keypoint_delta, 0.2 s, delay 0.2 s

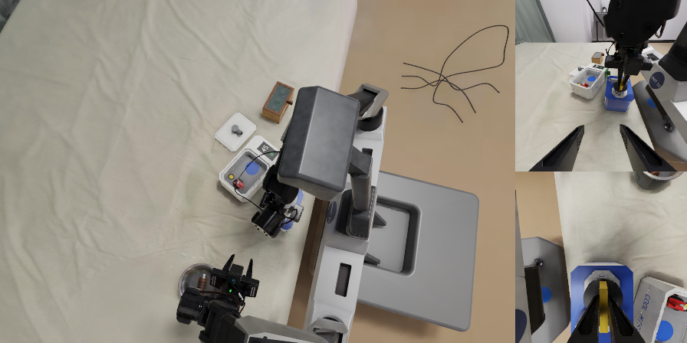R 66 912 149, -1 100 -2, -92 -1 38, 8. L -43 833 4, 19 70 69, 97 -1 -25, 44. Camera 1051, 0 96 29, 100 0 0

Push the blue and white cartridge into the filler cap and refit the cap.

R499513499495500504509500498 L500500500505500499496500501
